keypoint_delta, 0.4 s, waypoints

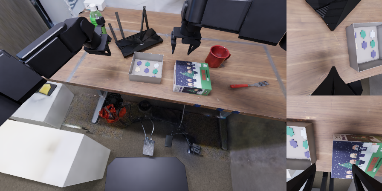R 167 391 450, -2 100 -6, 100 1 -9, 65. L -153 399 447, 34 89 30, 92 -26 -28, 0. Base. Camera 516, 0 87 50, 100 0 0

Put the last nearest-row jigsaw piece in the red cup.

R357522455486495493494501484 L500500500500500500500500500 B500500501
